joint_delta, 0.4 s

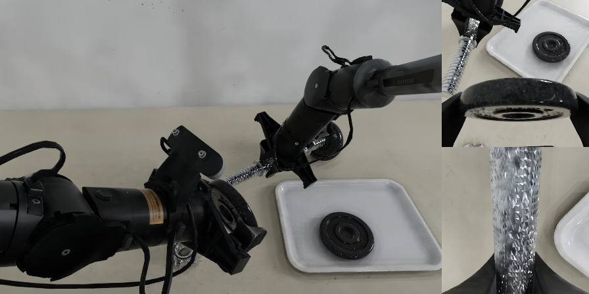R joints 18 122 -84 24 38 59, 439 -108 49, 22 31 -93, -80 -49 -35, 22. L joints -52 88 -39 -2 -8 1, 249 -20 159, 48 -63 -61, -78 -62 2, 94. Camera 7 -10 487, 75 0 -66, -2 -100 -2

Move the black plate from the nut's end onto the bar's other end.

R546569396303546819478 L480490533514409486481
